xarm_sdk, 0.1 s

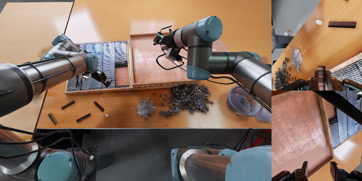R 546 -94 240, 52 35 -78, 21 83 52, 48. L 414 194 87, -37 -60 -71, 37 60 -71, 17. Camera 48 24 787, 42 1 -91, -1 -100 -2
right.set_servo_cartesian([546.1, -94.3, 240.2, 146.5, 20.9, 152.7])
right.set_gripper_position(469)
left.set_servo_cartesian([414.0, 194.2, 87.4, -134.9, -0.3, 148.3])
left.set_gripper_position(166)

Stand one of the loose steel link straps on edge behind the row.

right.set_servo_cartesian([515.4, 13.2, 182.4, 140.4, 13.0, 149.8])
right.set_gripper_position(468)
left.set_servo_cartesian([414.2, 194.3, 87.3, -134.9, -0.4, 148.3])
left.set_gripper_position(5)
